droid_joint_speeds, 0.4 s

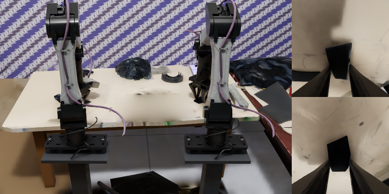R joints -1 108 63 -46 -1 48, 312 -231 13, -2 2 -100, -75 -66 1, 37. L joints 10 102 54 -44 -1 52, 273 277 13, -3 1 -100, -67 -74 1, 35. Camera -800 3 677, 86 0 -51, 0 -100 0

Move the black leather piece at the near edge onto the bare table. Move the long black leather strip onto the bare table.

[0.07, -0.24, 0.09, -0.24, 0.00, 0.19, 0.64, -0.13, -0.36, 0.00, -0.21, 0.02, -0.04, 0.68]
